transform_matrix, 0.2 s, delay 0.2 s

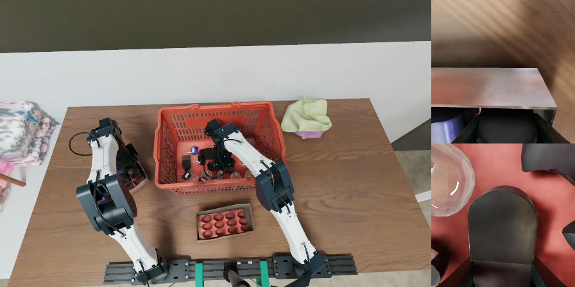R 400 27 27, -10 11 -99, 100 2 -9, 37. L 392 399 82, 3 3 -100, 58 -81 -1, 36. Camera 46 59 916, 46 -2 -89, -3 -100 0
right matrix: -0.012 0.995 -0.096 0.400 0.993 0.023 0.113 0.027 0.115 -0.094 -0.989 0.027; gripper: 0.037
left matrix: 0.813 0.581 0.031 0.392 0.581 -0.814 0.032 0.399 0.043 -0.008 -0.999 0.082; gripper: 0.036

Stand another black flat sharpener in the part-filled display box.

right matrix: -0.040 0.999 0.033 0.401 0.974 0.032 0.224 0.034 0.222 0.041 -0.974 0.098; gripper: 0.027
left matrix: 0.814 0.581 0.000 0.391 0.581 -0.814 0.012 0.398 0.007 -0.010 -1.000 0.071; gripper: 0.025
